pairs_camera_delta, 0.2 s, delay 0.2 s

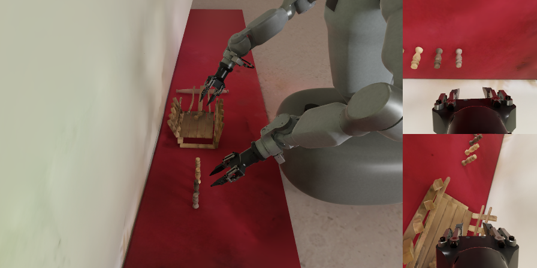R 15 -146 1465, -52 85 9, -71 -38 -59, 41. L 39 151 1082, -79 53 32, 7 58 -81, 49. Camera 920, 0 -81 -58

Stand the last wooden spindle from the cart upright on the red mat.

R: position x=-2 y=-26 z=+61 rotation rx=-7.4 ry=+16.3 rz=-1.6 grip=+1 | L: position x=+0 y=+0 z=+0 rotation rx=+0.0 ry=+0.1 rz=+0.0 grip=+1
